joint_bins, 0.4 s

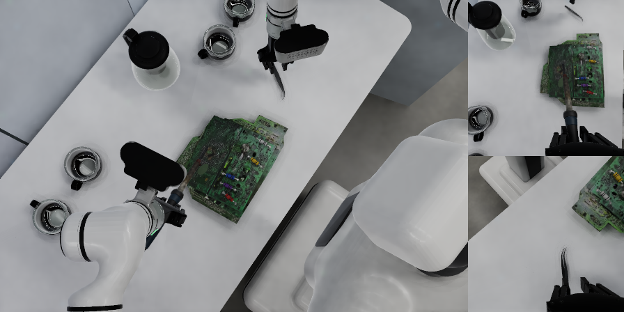R joints 51 91 -124 -44 -104 -79 56, 345 -254 68, -13 11 -99, 65 76 -1, 23. L joints -54 -72 129 90 94 76 -150, 337 145 186, 3 -23 -97, -99 -16 0, 19. Camera 187 144 1024, 12 -17 -98, -82 -57 0

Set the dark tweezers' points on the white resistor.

128 143 126 154 125 142 111 104 128 128 128 128 128 128 128 0
